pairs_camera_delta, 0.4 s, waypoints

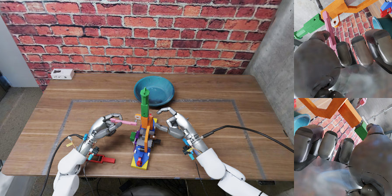R 48 92 773, -98 -15 16, -22 76 -61, 46, tips -24 -128 249, -21 -184 250, -3 -137 150, 18 -140 143, 34 -151 127. L -118 104 811, 97 -18 -19, 5 -60 80, 10, tips -41 156 233, -41 173 233, -19 146 142, 0 150 131, 19 159 122. Camera 890, 0 -66 -75

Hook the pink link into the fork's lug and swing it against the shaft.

R: position x=-4 y=-10 z=+7 rotation rx=-2.5 ry=-1.5 rz=+1.4 grip=+3 thumb thumb_x=+0 thumb_y=+0 thumb_z=+0 index index_x=+0 index_y=+1 index_z=+0 middle middle_x=+0 middle_y=+0 middle_z=+0 | L: position x=+1 y=-4 z=+2 rotation rx=+3.6 ry=-2.2 rz=+1.2 grip=-10 thumb thumb_x=+0 thumb_y=+0 thumb_z=+0 index index_x=+0 index_y=+0 index_z=+0
